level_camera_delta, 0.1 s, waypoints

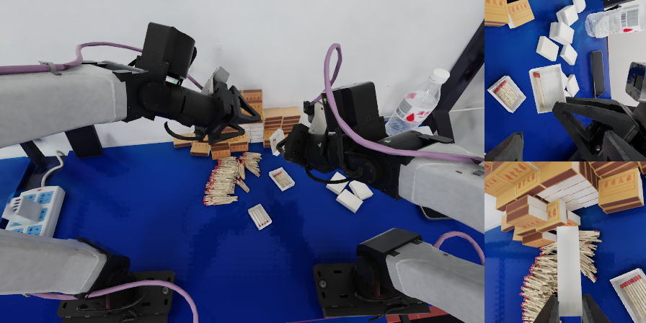R 80 407 337, -48 64 59, 81 58 3, 12. L 0 347 350, 79 57 23, 60 -80 -8, 47. Camera 540, -2 80 60, 100 2 0

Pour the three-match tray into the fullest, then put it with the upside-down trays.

R550530504504534467499 L502485502508502495501
